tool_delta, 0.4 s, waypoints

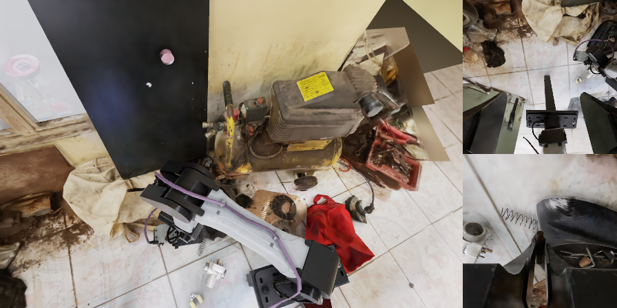R -2 918 145, -11 99 -1, -17 -1 99, 11. L -332 245 145, -13 88 45, 96 0 28, 87. Camera 1014, 13 87 47, 99 -14 0

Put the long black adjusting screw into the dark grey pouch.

R421592494496497474489 L500500500
